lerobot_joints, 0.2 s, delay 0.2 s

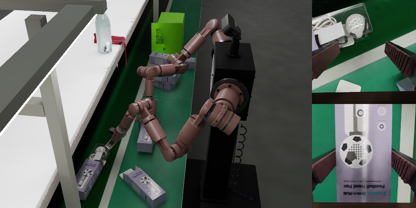R joints -40 110 74 -55 24 87 -49, 365 65 70, 0 37 -93, 100 2 0, 77. L joints -116 -101 113 -103 1 99 -17, 524 229 89, 42 -18 -89, -41 -91 0, 80. Camera 114 1551 1291, 11 -82 -56, -99 -14 0
{"right_j1.pos": -39.6, "right_j2.pos": 109.6, "right_j3.pos": 74.0, "right_j4.pos": -54.7, "right_j5.pos": 24.3, "right_j6.pos": 87.4, "right_j7.pos": -49.1, "right_grip.pos": 95, "left_j1.pos": -115.7, "left_j2.pos": -101.4, "left_j3.pos": 112.6, "left_j4.pos": -102.8, "left_j5.pos": 0.6, "left_j6.pos": 99.1, "left_j7.pos": -16.9, "left_grip.pos": 98}

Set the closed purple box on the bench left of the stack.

{"right_j1.pos": -44.2, "right_j2.pos": 108.7, "right_j3.pos": 78.7, "right_j4.pos": -63.6, "right_j5.pos": 22.3, "right_j6.pos": 90.8, "right_j7.pos": -44.2, "right_grip.pos": 90, "left_j1.pos": -115.7, "left_j2.pos": -101.4, "left_j3.pos": 112.6, "left_j4.pos": -102.8, "left_j5.pos": 0.6, "left_j6.pos": 99.2, "left_j7.pos": -16.9, "left_grip.pos": 100}
